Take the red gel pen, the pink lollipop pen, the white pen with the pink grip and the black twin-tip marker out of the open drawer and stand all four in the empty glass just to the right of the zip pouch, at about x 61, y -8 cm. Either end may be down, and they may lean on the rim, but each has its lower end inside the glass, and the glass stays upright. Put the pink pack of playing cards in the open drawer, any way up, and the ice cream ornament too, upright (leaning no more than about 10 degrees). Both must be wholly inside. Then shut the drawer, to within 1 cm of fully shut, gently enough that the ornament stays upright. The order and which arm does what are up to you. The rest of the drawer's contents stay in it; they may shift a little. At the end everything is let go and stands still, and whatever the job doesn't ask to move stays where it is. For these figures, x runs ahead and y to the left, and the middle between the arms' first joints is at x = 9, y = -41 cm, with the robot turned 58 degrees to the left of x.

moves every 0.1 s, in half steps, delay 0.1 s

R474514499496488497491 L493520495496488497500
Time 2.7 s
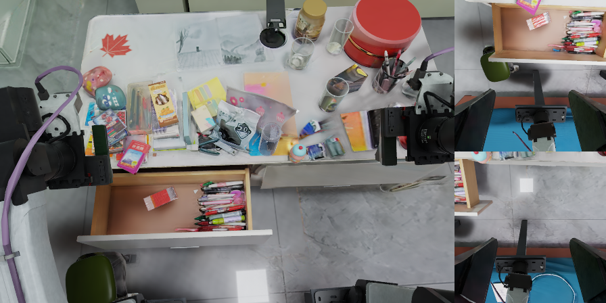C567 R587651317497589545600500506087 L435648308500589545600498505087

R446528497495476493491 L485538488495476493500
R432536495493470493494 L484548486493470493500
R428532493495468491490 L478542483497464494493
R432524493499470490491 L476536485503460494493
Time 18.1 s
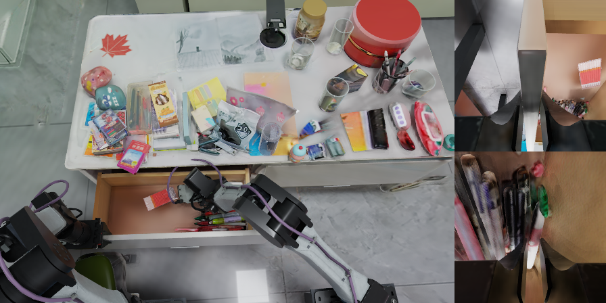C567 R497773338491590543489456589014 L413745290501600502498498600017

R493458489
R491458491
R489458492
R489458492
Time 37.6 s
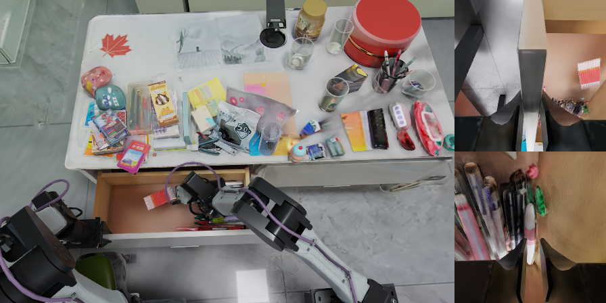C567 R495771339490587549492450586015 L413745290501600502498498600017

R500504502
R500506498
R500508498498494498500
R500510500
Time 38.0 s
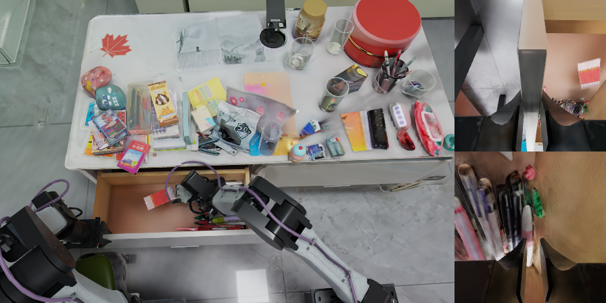C567 R496772339490587549492450586015 L413745290501600502498498600017

R500512502
R498512502
R496510503
R496512503
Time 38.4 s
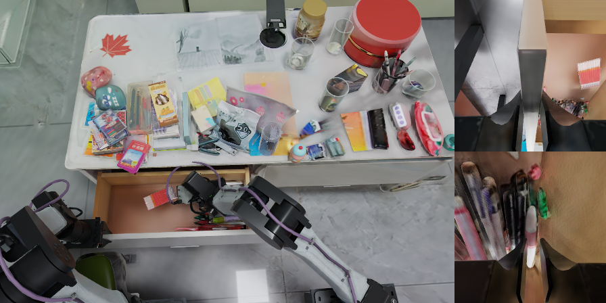C567 R496773339491587548491451587015 L413745290501600502498498600017

R496514503
R498514500
R498510498
R498510498500498498493
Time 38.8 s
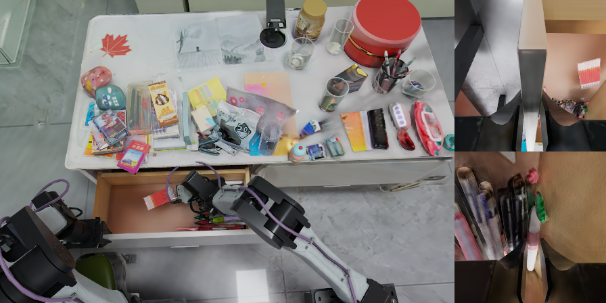C567 R496774340490587549491451586015 L413745290501600502498498600017

R498510498500498498493
R501510496500498498495
R501508496
R501508496
R501508496500498498504
R501508496
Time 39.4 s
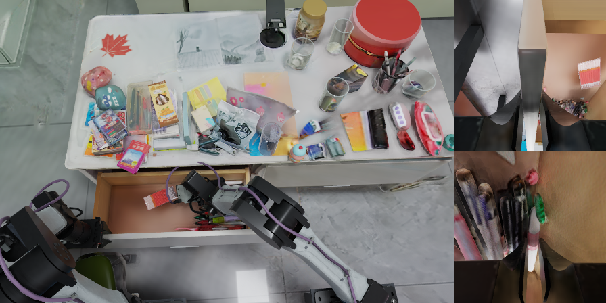C567 R495774340490587549491450586012 L413745290501600502498498600017

R501508496
R501508496
R501508496
R501508496
R501508496
R501508496
R501508496
R501508496
R501508496
R501508496
R501508496
R501508496
R501508496
R500502498
R498496498
R498498498498498500490
R498498498
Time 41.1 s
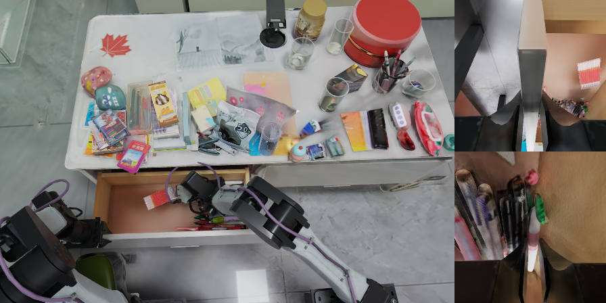C567 R495774340491587549491450586012 L413745290501600502498498600017

hold
R498498498
R498498498
R497494496
R497492496
R497488494
R497486492
R495482491
R497480492
R493476489
R488472486
R481460477
R474448466
R468428453
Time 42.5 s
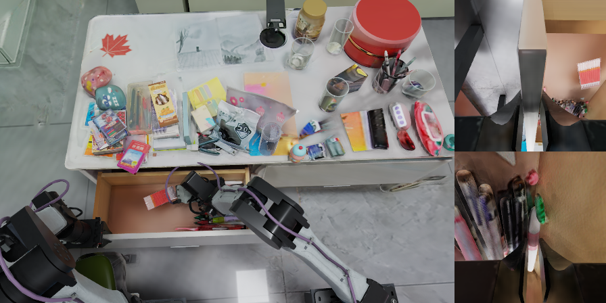C567 R495774340491586549491450586012 L413745290501600502498498600017

R469410443496500501490
R478378437484506500490
R488354438476510499490
R495332445468514500490
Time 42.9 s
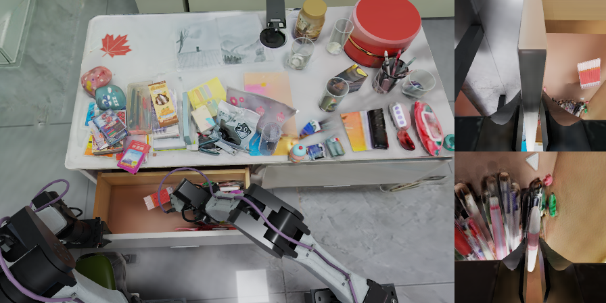C567 R492767332492589545486455588012 L413745290501600502498498600017

R497362461476512501490
R498362455474512501490
R508360443466512496490
R513344429459514491490
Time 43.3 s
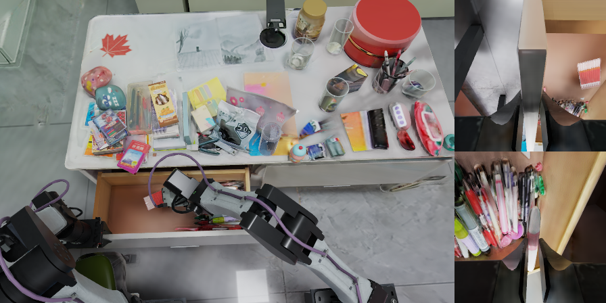C567 R489751327493594534490466593012 L413745290501600502498498600017

R509362445470512496490
R512352439470512496490
R522350428465512491490
R520336422459512491490
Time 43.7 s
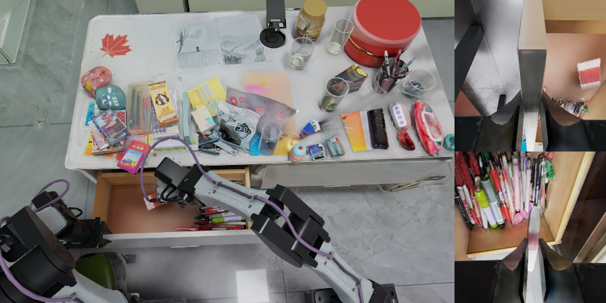C567 R488736322496598519493480598012 L413745290501600502498498600017

R521364434469510494490
R532370424463510489490
R544408429470510486490
R533426446479508489490
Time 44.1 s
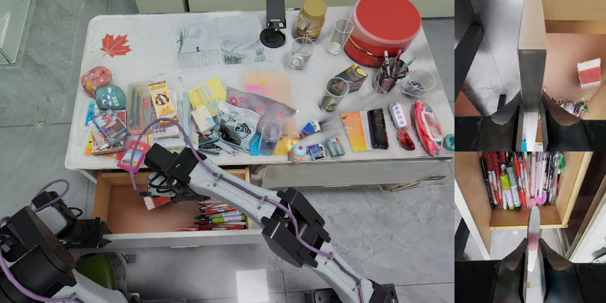C567 R486719317496600506495493600012 L413745290501600502498498600017

R536464454483508488490
R533472462487506488490
R524472471491506491490
R520472474495506493490
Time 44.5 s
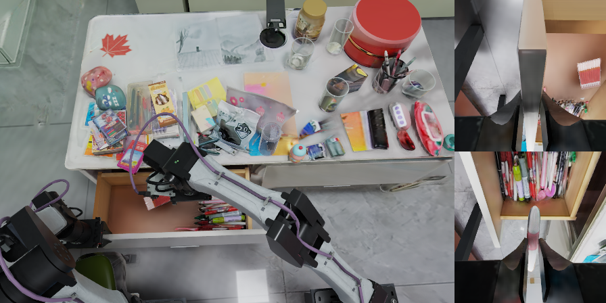C567 R488715313499600501496499600012 L413745290501600502498498600017

R515474480497504496490
R510478485
R505478491
R501480496
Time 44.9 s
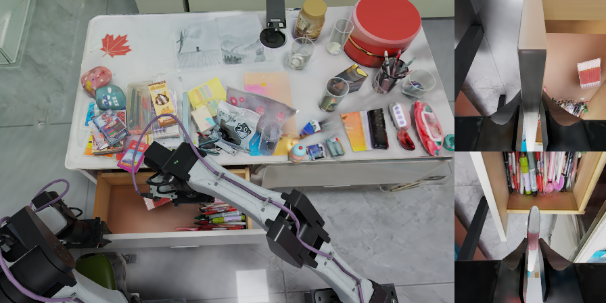C567 R491715311502600498498502600012 L413745290501600502498498600017

R500482500
R498486502
R498492502
hold
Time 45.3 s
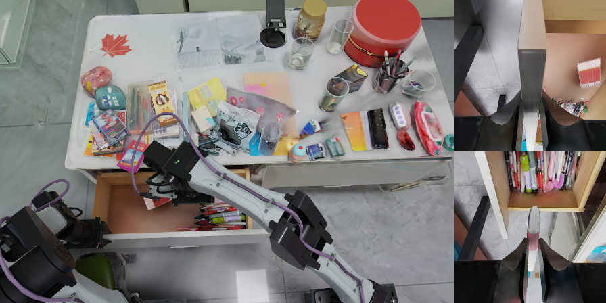C567 R491712311501600498499502600012 L413745290501600502498498600017

R500504500
R500506500
R500506500
R500506500
R500504500
R500506500
R500504500
R500504502
R500504502
R521484509505508509490 L503500496
R540464517512516518490 L501500496
R539454523515518524490 L503500494
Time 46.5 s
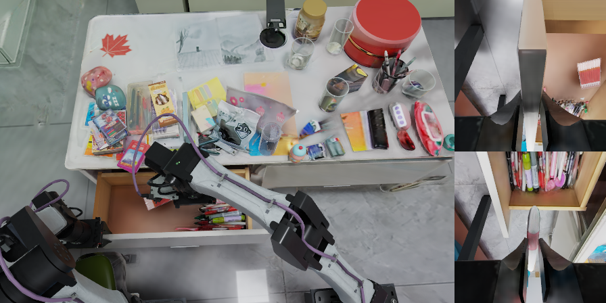C567 R494712309503600497499503600012 L413745290501600502498498600017

R526430546525522538490 L503500492
R525430558529526542490 L503500490
R522448549524522535490 L503500490
R523448552524524535490 L502500488
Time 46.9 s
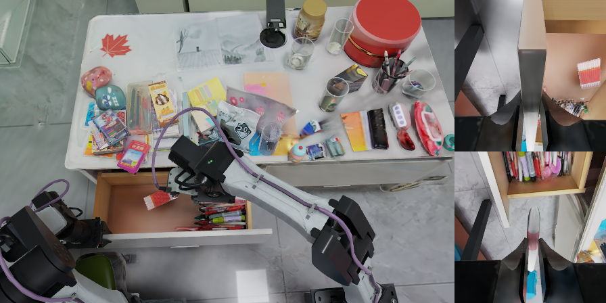C567 R503703310492600505508496600012 L413745290501600502498498600017

R523446552525524538490 L502500488
R522452545524522533490 L502500488
R525442552526524536490 L502500488
R525436554527526540490 L502500486
